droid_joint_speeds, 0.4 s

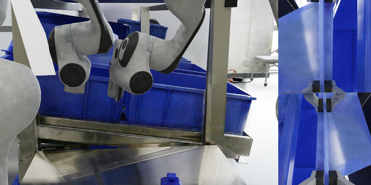R joints 26 28 7 -105 -159 133 126, 669 74 264, 96 28 1, 3 -16 99, 6. L joints -22 18 10 -123 162 130 -28, 679 190 280, 100 3 -2, -2 15 -99, 6. Camera -470 73 451, 97 -8 -24, -8 -100 0

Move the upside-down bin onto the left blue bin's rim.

[0.04, -0.12, 0.01, -0.22, 0.04, -0.11, 0.01, 1.00, -0.02, -0.10, 0.00, -0.15, -0.01, -0.06, 0.01, 1.00]
